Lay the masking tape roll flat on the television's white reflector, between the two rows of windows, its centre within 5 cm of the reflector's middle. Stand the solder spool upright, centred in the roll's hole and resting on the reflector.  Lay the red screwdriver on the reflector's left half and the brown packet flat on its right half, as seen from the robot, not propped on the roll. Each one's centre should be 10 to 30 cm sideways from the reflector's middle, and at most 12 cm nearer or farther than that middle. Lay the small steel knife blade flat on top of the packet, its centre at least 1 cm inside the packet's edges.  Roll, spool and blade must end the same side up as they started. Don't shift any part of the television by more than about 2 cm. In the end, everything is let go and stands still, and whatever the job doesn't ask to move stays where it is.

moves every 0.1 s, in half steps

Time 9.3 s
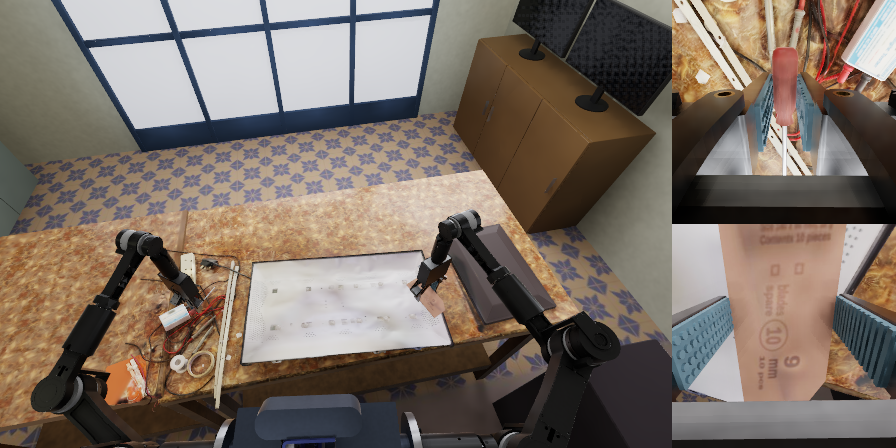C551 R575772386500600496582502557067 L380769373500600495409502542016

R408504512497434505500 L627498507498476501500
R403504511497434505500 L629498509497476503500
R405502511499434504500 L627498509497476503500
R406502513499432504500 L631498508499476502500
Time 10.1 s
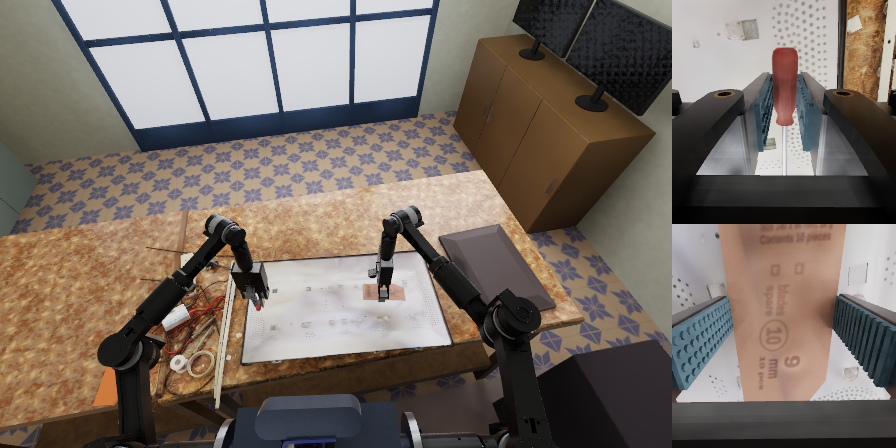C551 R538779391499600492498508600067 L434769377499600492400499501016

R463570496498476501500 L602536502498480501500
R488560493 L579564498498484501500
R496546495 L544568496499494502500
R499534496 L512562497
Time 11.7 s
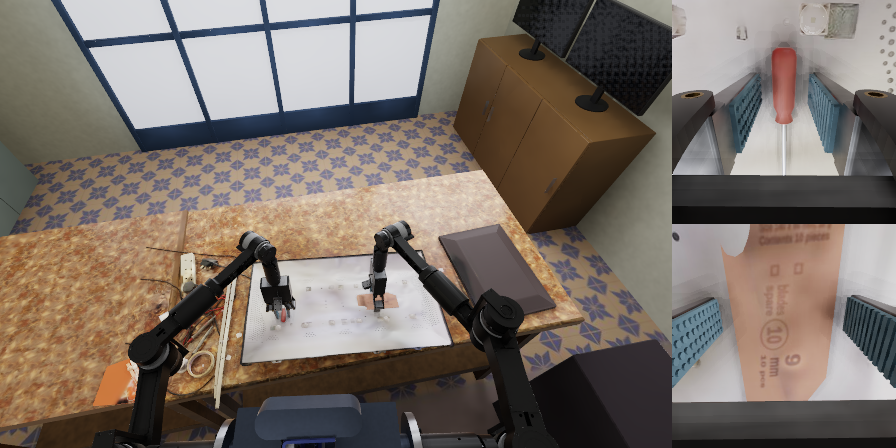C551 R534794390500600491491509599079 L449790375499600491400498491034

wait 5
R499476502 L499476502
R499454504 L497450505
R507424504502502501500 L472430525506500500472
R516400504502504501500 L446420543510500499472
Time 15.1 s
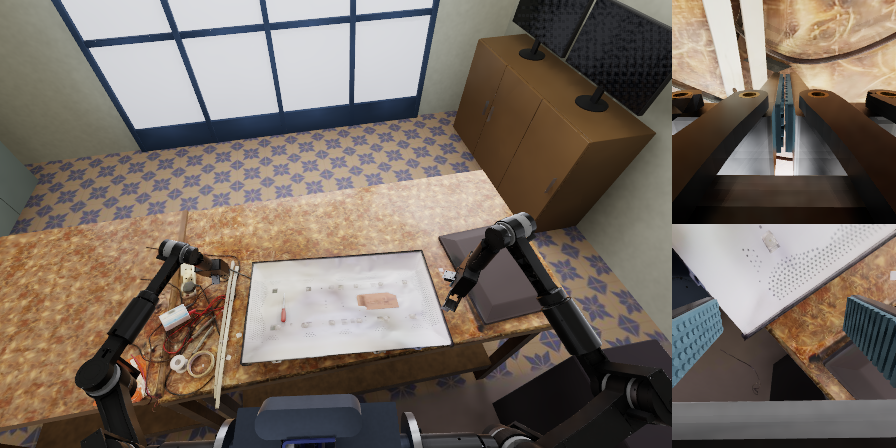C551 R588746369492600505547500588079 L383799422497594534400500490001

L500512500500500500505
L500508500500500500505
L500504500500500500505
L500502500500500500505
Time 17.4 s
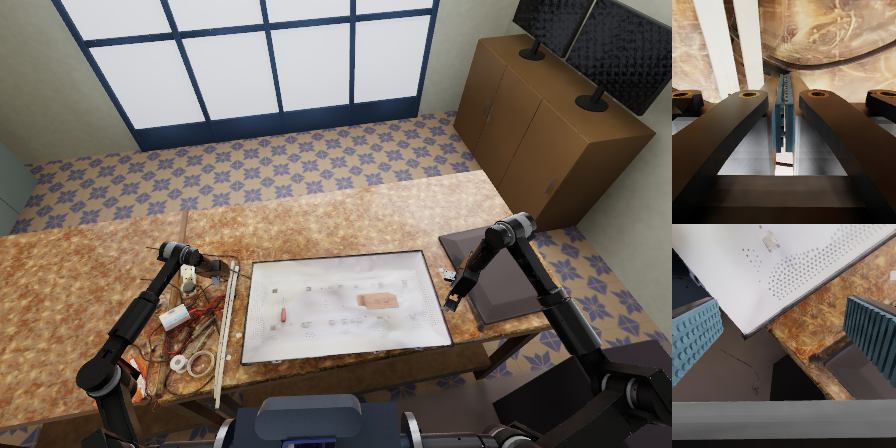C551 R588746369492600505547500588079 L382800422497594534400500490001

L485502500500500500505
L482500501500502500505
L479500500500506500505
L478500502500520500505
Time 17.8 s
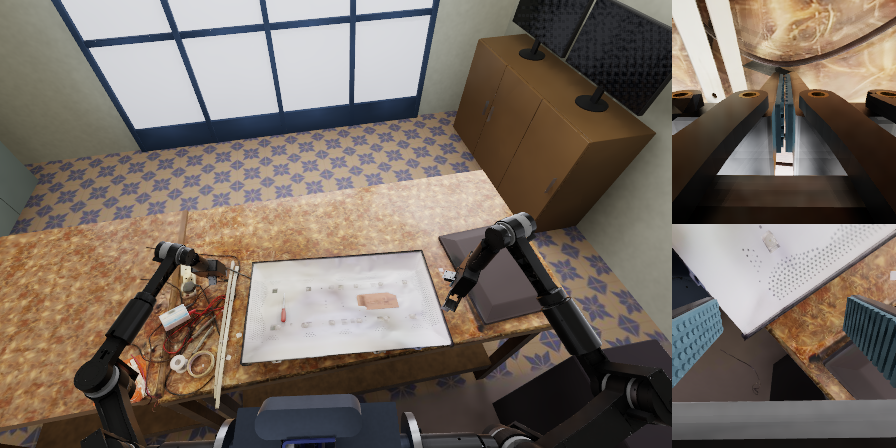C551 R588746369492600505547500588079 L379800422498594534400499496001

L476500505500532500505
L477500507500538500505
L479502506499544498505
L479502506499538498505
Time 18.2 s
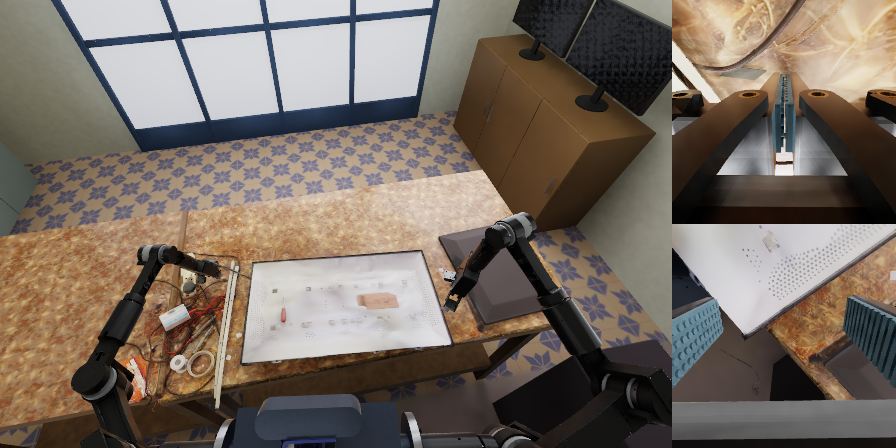C551 R588746369492600505547500588079 L373800424508594533404499527001

L481500506500532500505
L482500503500522500505
L490500501499512498505
L492500500499506498505
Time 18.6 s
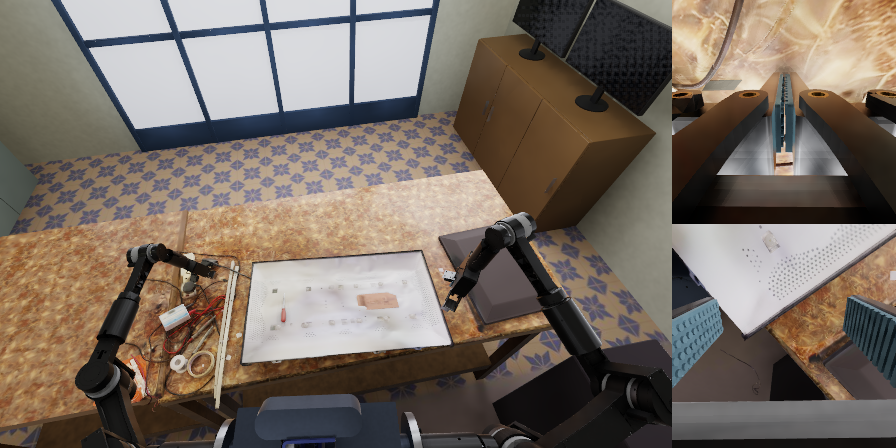C551 R588746369492600505547500588079 L370800424514594531409500541001

L494500500500502500505
L498478501500500500510
L500456500500500500510
L500458500496474499512
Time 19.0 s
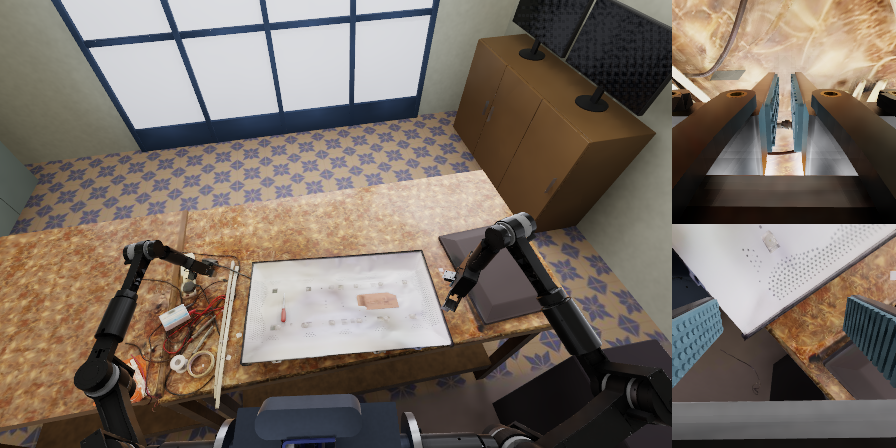C551 R588746369492600505547500588079 L369795424513594530407501537009

L499470498489450499507
L501480496490442501505
L505488496490436501500
L503492495492436502500
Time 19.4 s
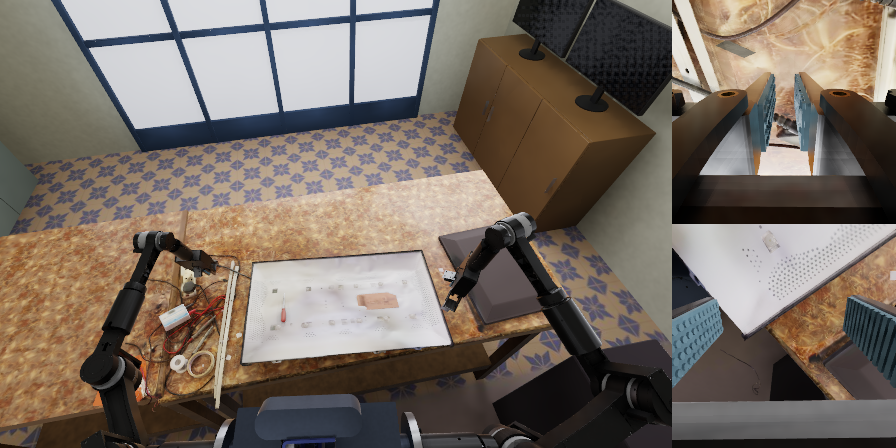C551 R588746369492600505547500588079 L370791423500597526401503490014

L507494496497436503500
L505496496499438502500
L505496496499438502500
L503498497501448504500
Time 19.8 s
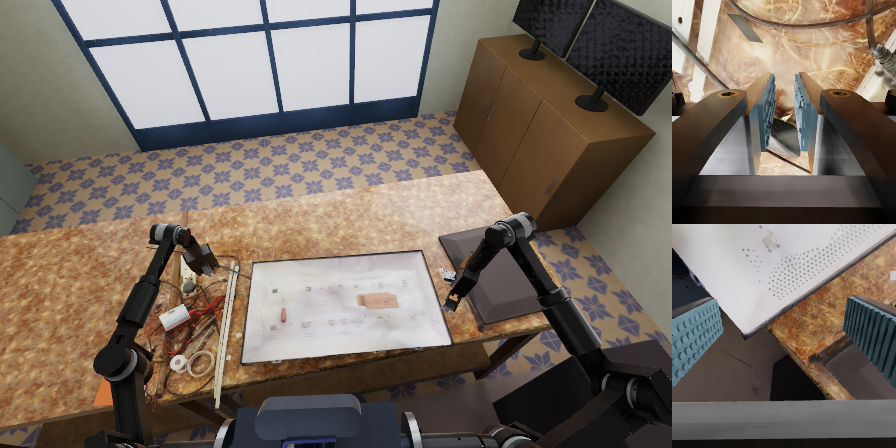C551 R588746369492600505547500588079 L371790422486597521417501444014

L505498496501458504500
L503500497501472502500
L502500499502482501500
L502500499501492502500
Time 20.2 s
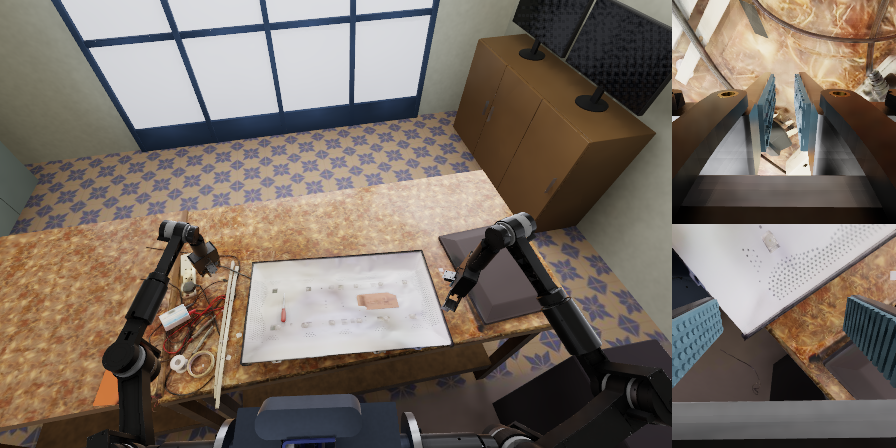C551 R588746369492600505547500588079 L371790421481596519430500429014

hold
hold
hold
hold
L504504501503488503500
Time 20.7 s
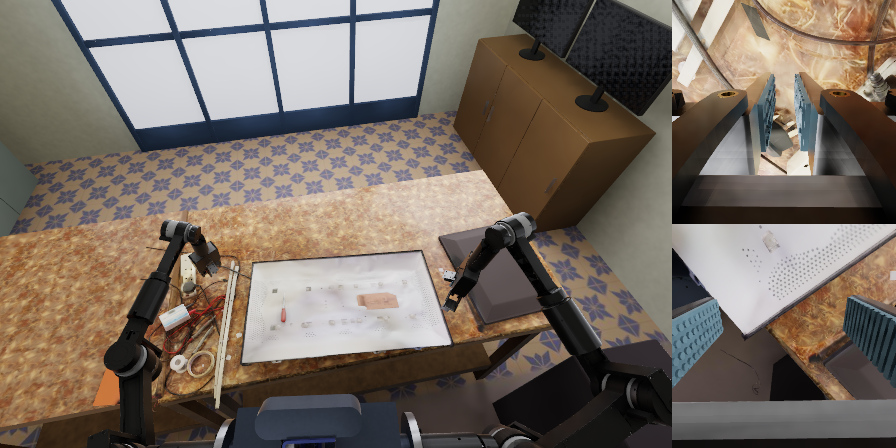C551 R588746369492600505547500588079 L371790422479596519432500427014

L509506504505476509500
L512510505506470513500
L518514505508466512500
L518528503507474510500
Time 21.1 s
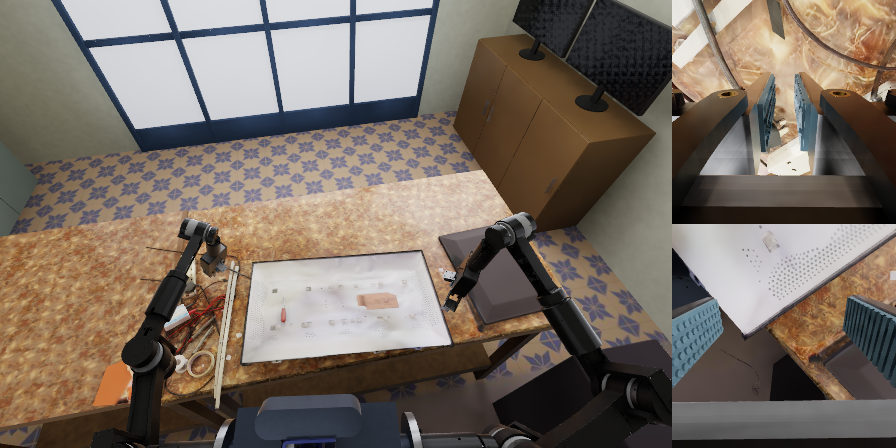C551 R588746369492600505547500588079 L373791423469593518448499414014

L513538501507482509500
L512534497504492505500
L510528497
L509516495
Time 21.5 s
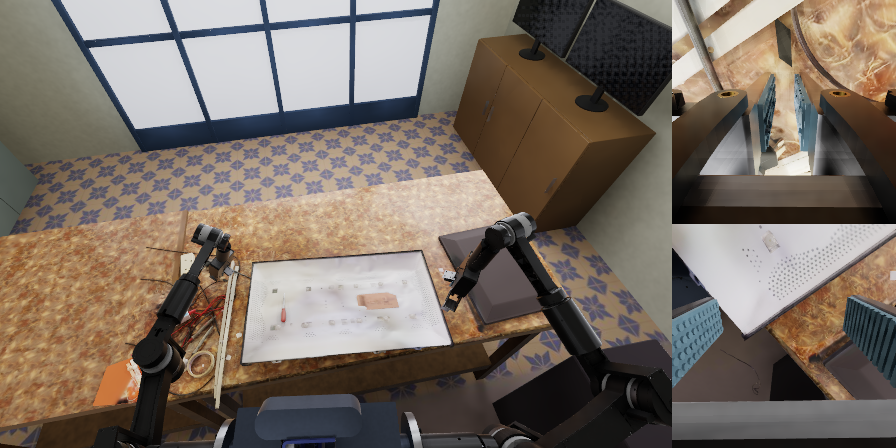C551 R588746369492600505547500588079 L376799422463591518455500411014

L512504492
L509500495
L507500496
L503500497
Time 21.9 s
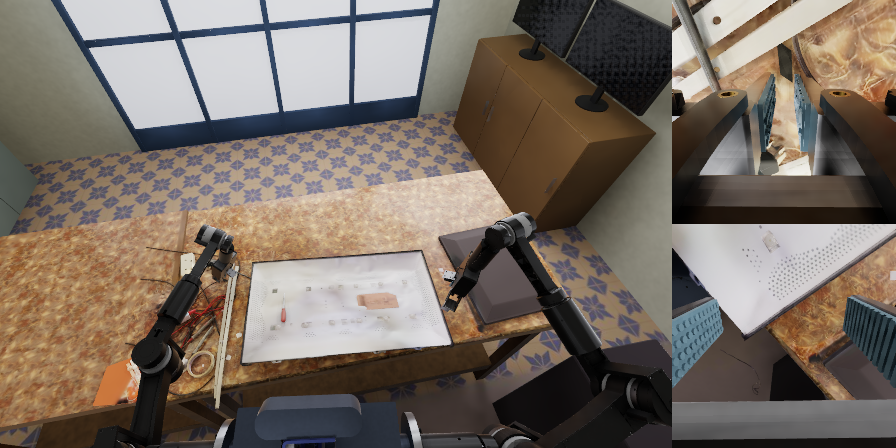C551 R588746369492600505547500588079 L378799421463591518455500411014

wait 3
L500502500
L500504500
L500504500
L500506500
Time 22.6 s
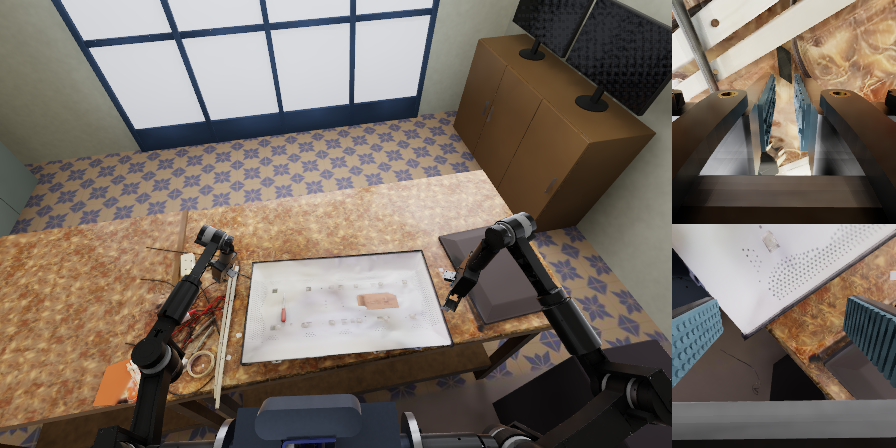C551 R588746369492600505547500588079 L378800421463591518455500411014

L500504500
L500504500
L501504502
L500500500
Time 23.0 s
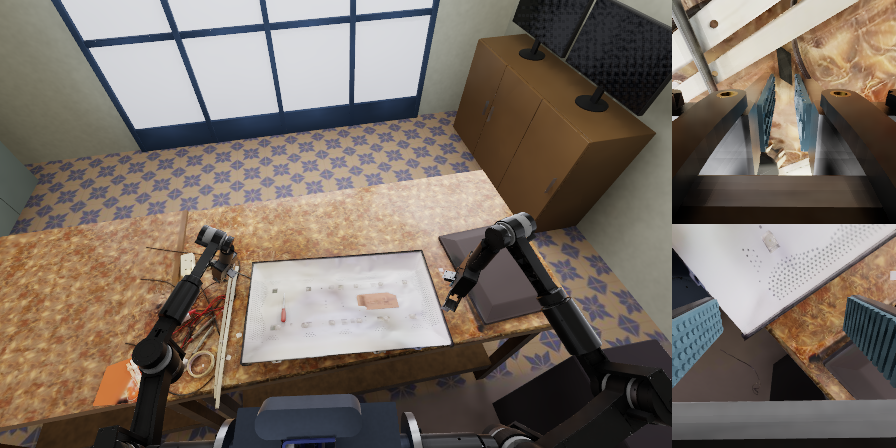C551 R588746369492600505547500588079 L378800421463591518455499411014

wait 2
L500500500
L500496500
L502496499
hold
L500502500
L500504500
L500502500500500500495
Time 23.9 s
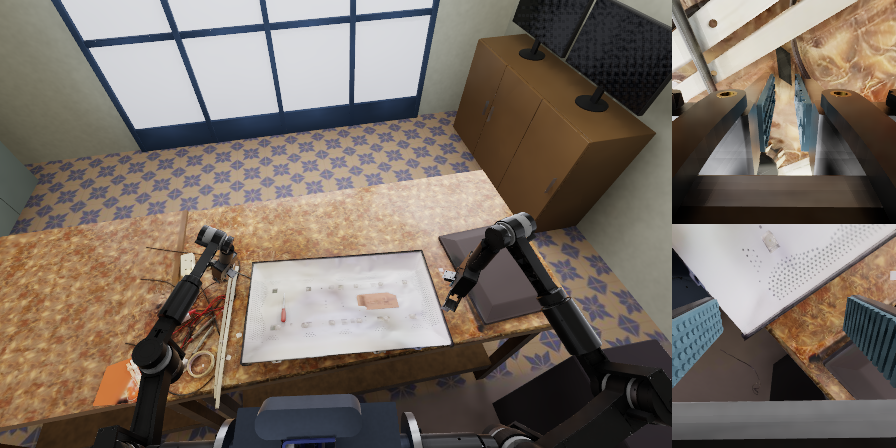C551 R588746369492600505547500588079 L378800421463591518455499411014

L500500500500500500495
L500500500500500500495
L500500500500500500495
L500500500500500500495
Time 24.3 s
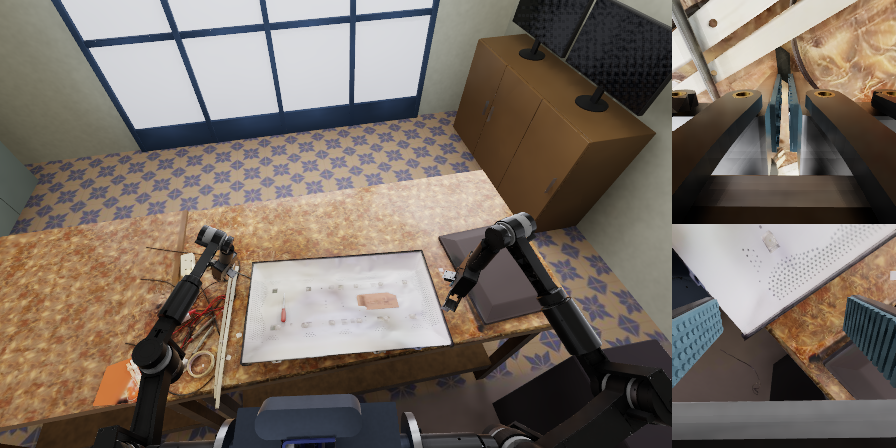C551 R588746369492600505547500588079 L378800421463591518455499411003

L500500500500500500495
hold
hold
hold
L500500500500500500507
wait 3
L486488508
L473476514
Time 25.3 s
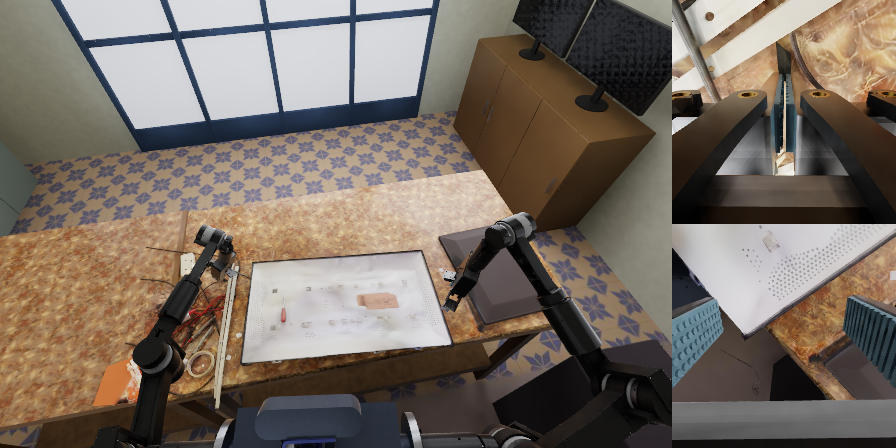C551 R588746369492600505547500588079 L376799422463591517455499411002

L484438509
L495400504
L518384499499506498500
L538384493497514497500
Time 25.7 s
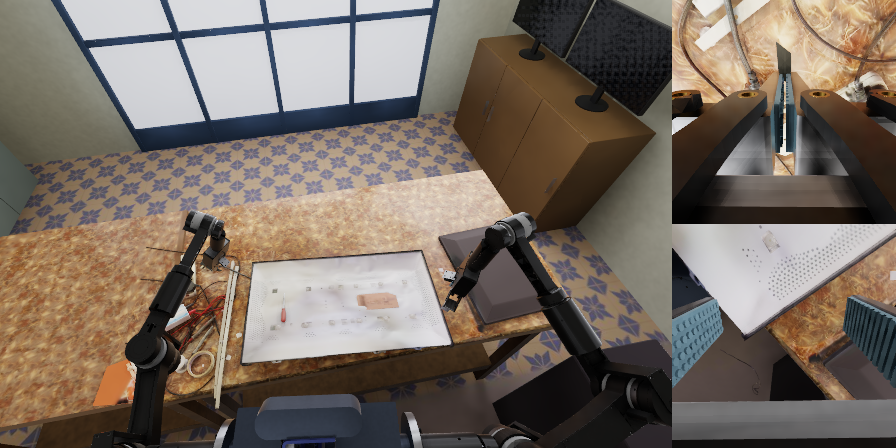C551 R588746369492600505547500588079 L377778422464592518452499412002

L579418484492528494500
L612452478489538491500
L622478477491544490500
L626494476493546490500
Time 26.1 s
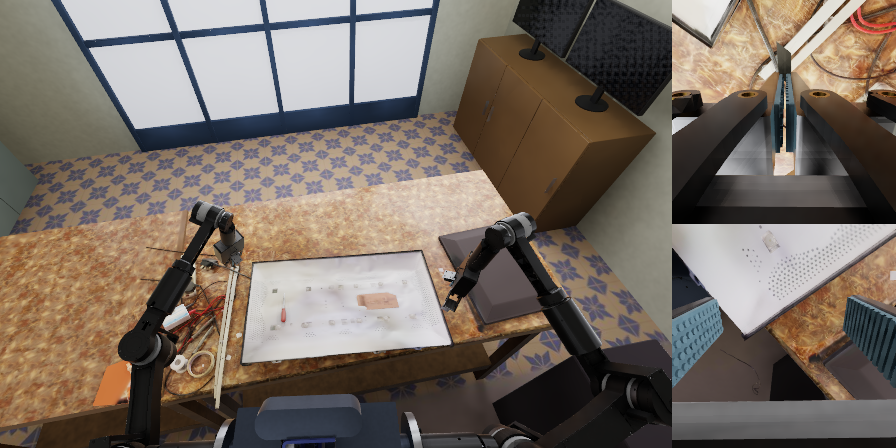C551 R588746369492600505547500588079 L401769418476595520428497431002

L632498474493546490500
L630498473495546489500
L630498475497546490500
L632498473497546490500
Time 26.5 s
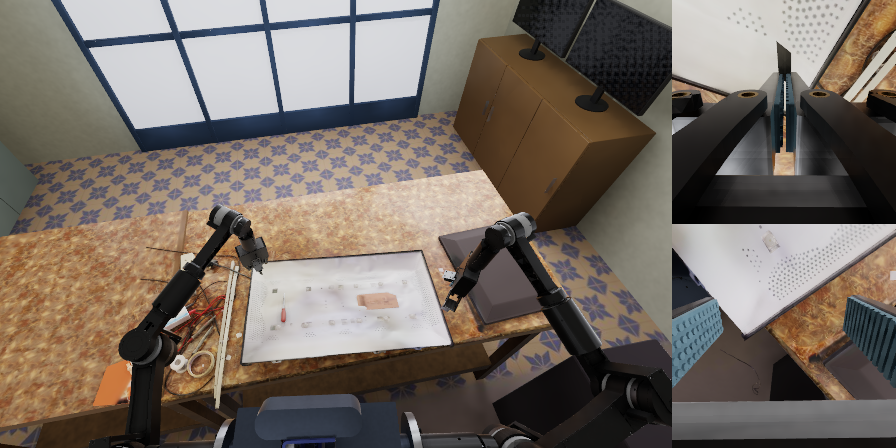C551 R588746369492600505547500588079 L428769412491597522409501459002

L630498473500548492500
L628498476504548491500
L630498475504546491500
L628498474504546493500
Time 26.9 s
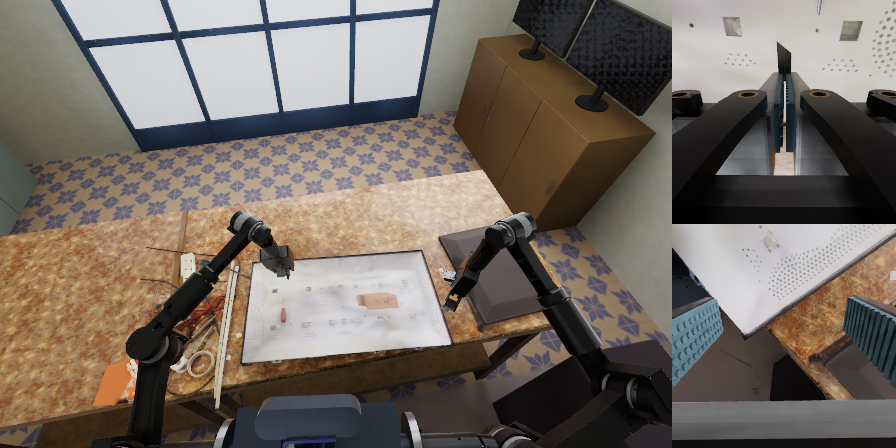C551 R588746369492600505547500588079 L456768407507597524400508495001

L630498473508546491500
L630498473510546491500
L630500473510546493500
L630500473512544492500
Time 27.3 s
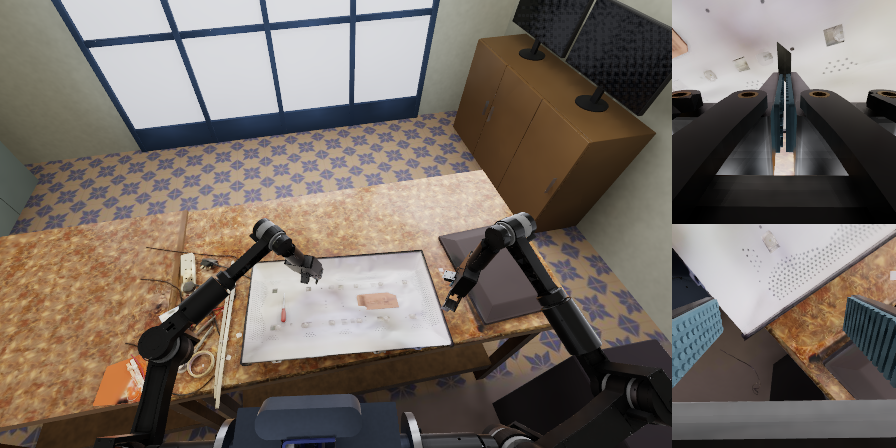C551 R588746369492600505547500588079 L485767402522594527406512532001

L632498473514544492500
L632498473515544494500
L630498473517544493500
L631500471519544494500
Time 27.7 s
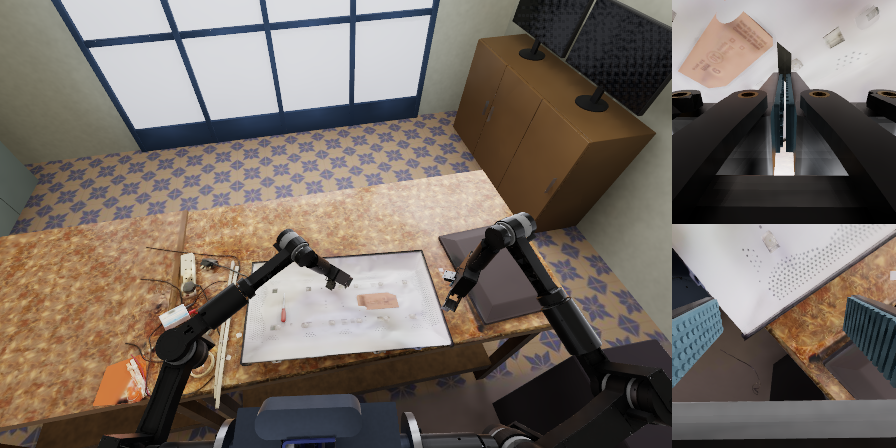C551 R588746369492600505547500588079 L513767396536589529423511563001

L613530472517536495500
L594558473515530496500
L553568481508518498500
L516568489
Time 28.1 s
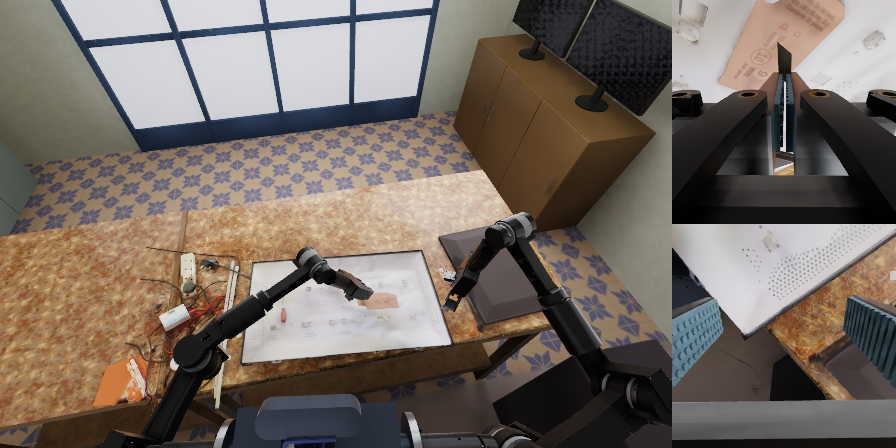C551 R588746369492600505547500588079 L530778391543585529436507577001

L504554491
L501538496
L501528498
L501520498
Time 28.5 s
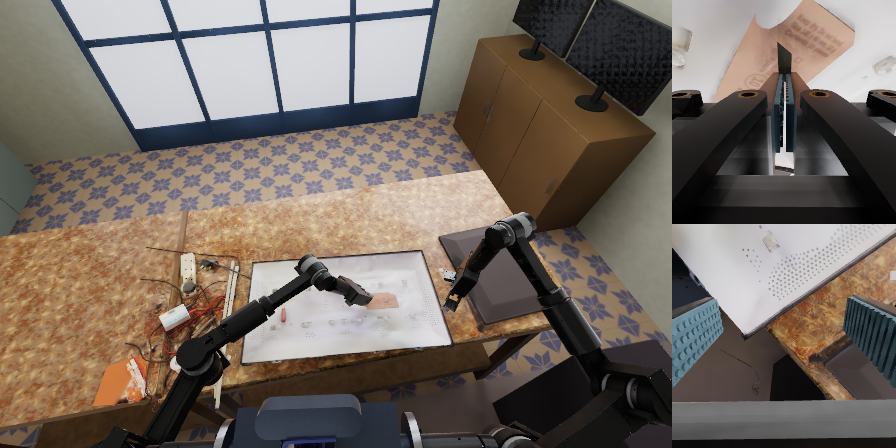C551 R588746369492600505547500588079 L529786391543585529436507577001

L499512498
L499508498
L502504499
L500502500
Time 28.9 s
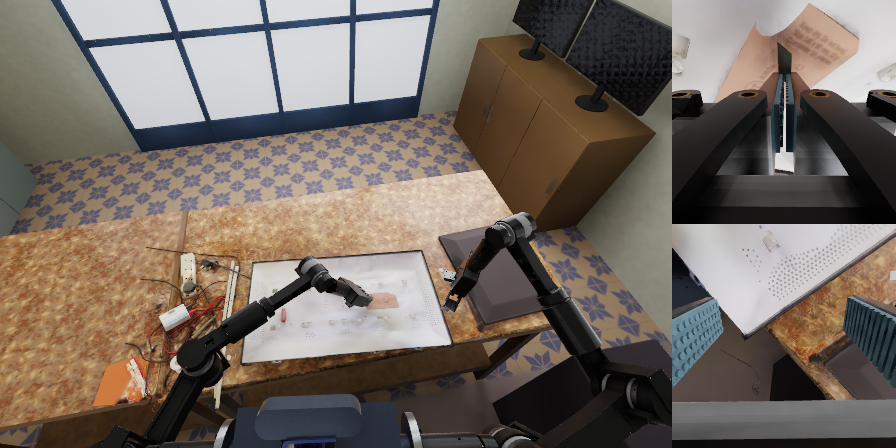C551 R588746369492600505547500588079 L530788390543585529436507577001

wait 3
L500504500500500500490
L501508502
L500504500
hold
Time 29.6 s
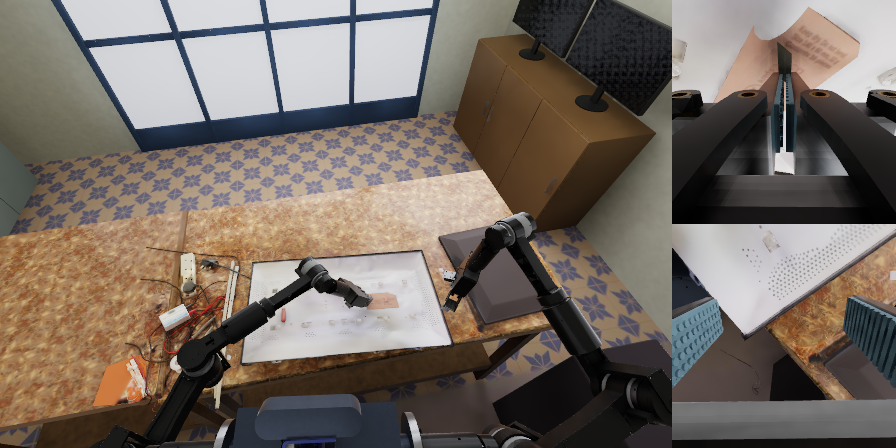C551 R588746369492600505547500588079 L529789390543585529436507577001

L500500500500500500517
L500500500500500500517
L500500500502500499514
hold
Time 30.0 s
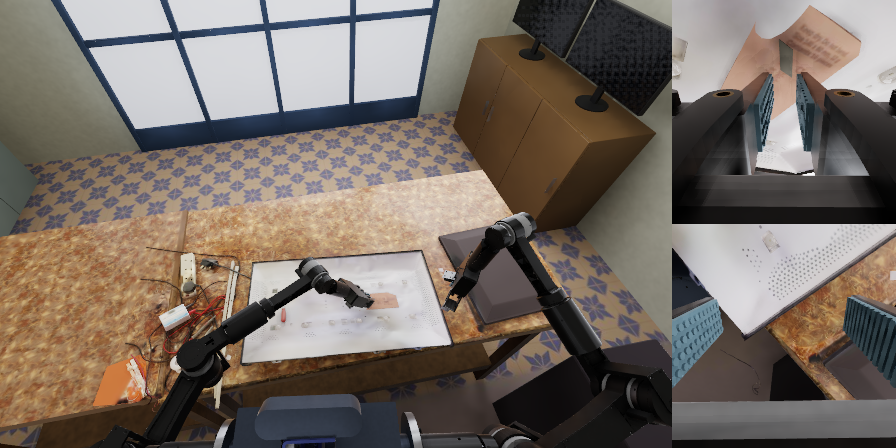C551 R588746369492600505547500588079 L530789390543585529436506577016

hold
hold
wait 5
L490482495
L480462487
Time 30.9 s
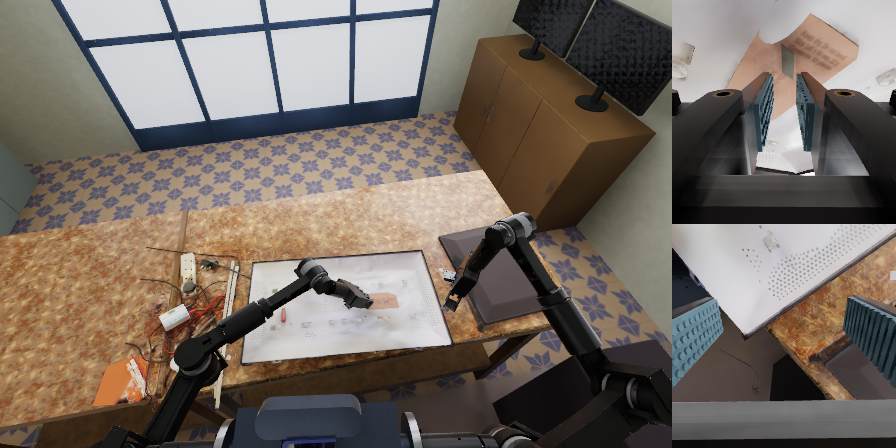C551 R588746369492600505547500588079 L528787389543585529436506577016

L455444475500504500513
L432434467499504502513
L408450462499508504510
L391470461502510506500
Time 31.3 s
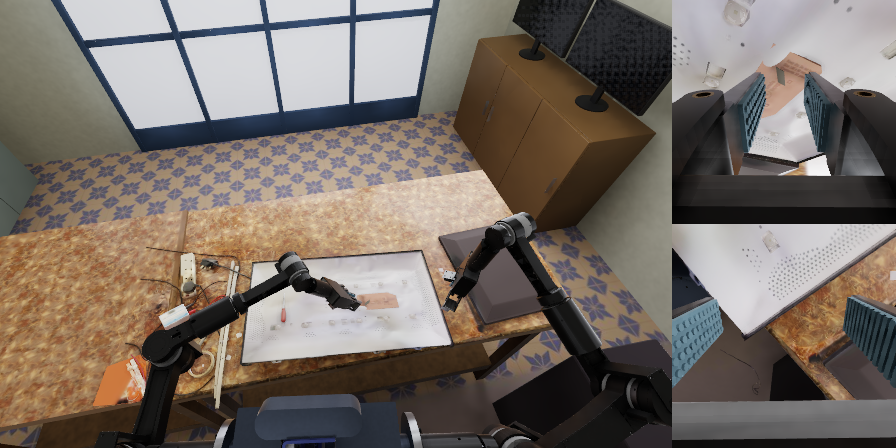C551 R588746369492600505547499588079 L513775381543586527440505580028

L380486460502510506500
L380494460500512506500
L381496461500512506500
L383496461499512504500
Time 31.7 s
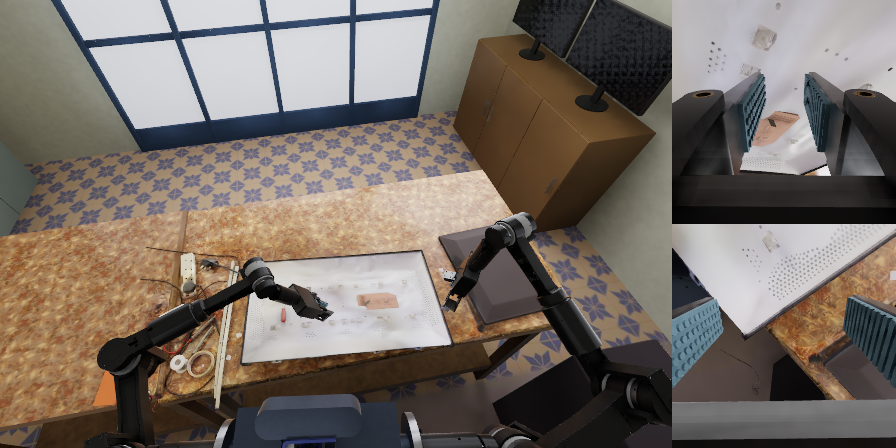C551 R588746369492600505547499588079 L488774372542588523448502586028

L380496460499512504500
L380496460499512504500
L380496460499512504500
L380496460499512504500
